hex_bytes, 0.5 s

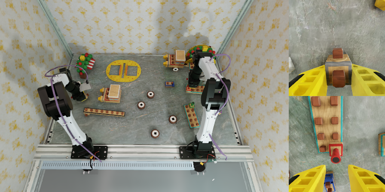R 313 861 581, 0 100 -1, -13 -1 -99, 35. L -401 927 523, 21 97 11, 44 1 -90, 31. Camera 954, 1 87 49, 100 -1 0

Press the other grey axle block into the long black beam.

800800800800800800A2080080D8077F7802806FFF
